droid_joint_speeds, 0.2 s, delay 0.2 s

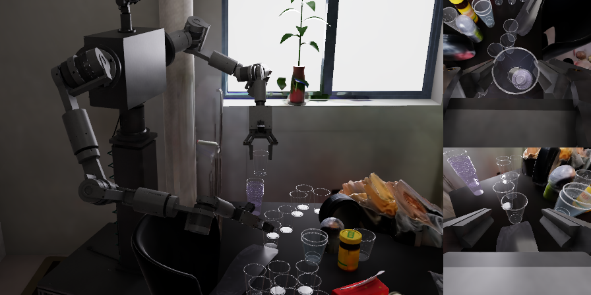R joints 117 -68 -89 -56 82 68 -79, 549 -228 120, 28 77 -58, 94 -35 -1, 74. L joints 27 69 -25 -98 -59 69 -15, 465 57 252, 16 -47 -86, -95 -31 -1, 60. Camera 926 -1682 949, -32 88 -34, 94 34 0

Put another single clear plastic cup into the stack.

[0.00, 0.00, 0.00, 0.00, 0.00, 0.00, 0.00, 0.00, 0.01, -0.01, 0.03, 0.18, -0.26, -0.10, 0.53, 0.18]
